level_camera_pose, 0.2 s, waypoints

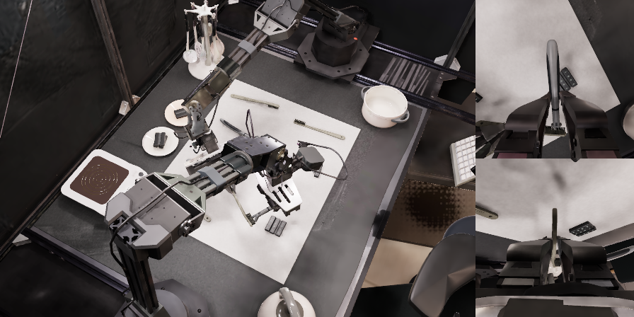R -12 926 536, 40 71 -57, 89 -16 43, 3. L 85 909 489, 8 100 -2, 47 -6 -88, 9. Camera 989, 0 83 56, 100 0 0
R497731384540571443589484543003 L521727372508600498547494412009

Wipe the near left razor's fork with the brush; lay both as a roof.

R496731379539570440588489546000 L521727372507600498547495412000
